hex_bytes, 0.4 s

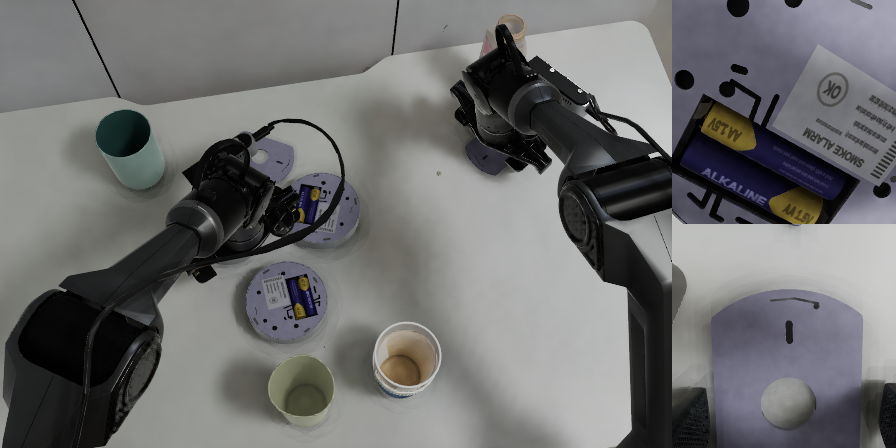R 230 927 518, 22 96 15, 65 -3 -76, 72. L -123 917 363, -9 99 11, 80 1 60, 99. Camera 941, 0 92 39, 100 0 0

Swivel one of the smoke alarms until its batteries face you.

80080080080080080046A804803801806801808000
